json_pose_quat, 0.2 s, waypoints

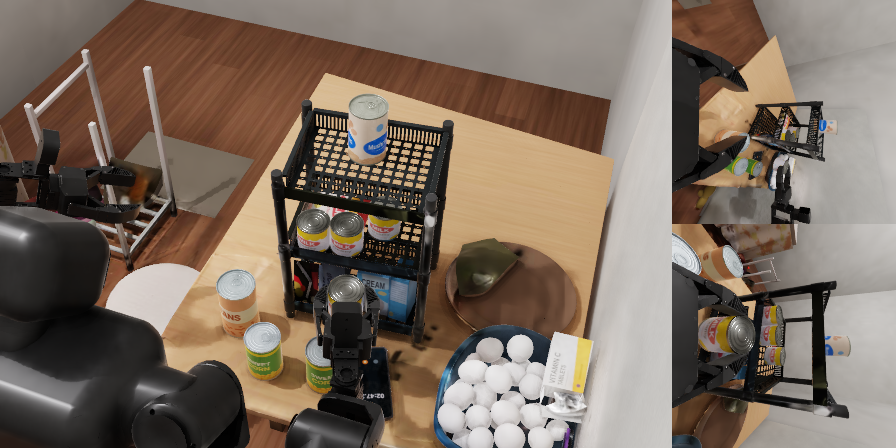R 437 -281 228, 93 34 -14, 35 -94 -1, 64. L 459 141 305, 56 -75 -35, -80 -60 0, 76. Camera -389 -563 1337, 64 23 -73, 34 -94 0
{"right": {"position": [0.437, -0.281, 0.228], "rotation": [0.118, -0.745, -0.130, -0.643], "gripper": 0.064}, "left": {"position": [0.459, 0.141, 0.305], "rotation": [0.255, 0.735, -0.366, 0.510], "gripper": 0.076}}

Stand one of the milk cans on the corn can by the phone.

{"right": {"position": [0.409, -0.265, 0.182], "rotation": [0.124, -0.752, -0.142, -0.632], "gripper": 0.048}}
